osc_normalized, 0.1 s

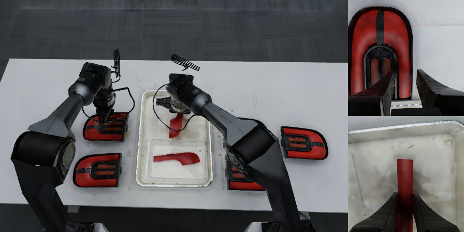R 407 -15 61, 19 -3 -98, -12 -99 1, 20. L 391 236 92, 2 10 -99, 100 -5 2, 31. Camera 1 -2 856, 43 1 -90, 0 -100 -2

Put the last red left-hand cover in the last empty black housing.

[0.002, 0.000, 0.001, 0.003, -0.005, 0.000, 1.00, 0.000, 0.000, 0.000, 0.000, 0.000, 0.000, 0.36]
